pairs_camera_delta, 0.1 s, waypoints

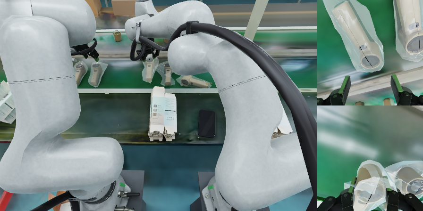R -55 -268 1012, 4 61 80, 94 -30 19, 47. L -403 -284 1000, 14 37 92, -92 -30 26, 71. Camera 717, -3 -59 -80

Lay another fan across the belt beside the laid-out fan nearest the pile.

R: position x=+0 y=+22 z=+44 rotation rx=+1.1 ry=-0.4 rz=+0.4 grip=-40 | L: position x=-1 y=+0 z=+0 rotation rx=-0.3 ry=-0.3 rz=+0.4 grip=-1
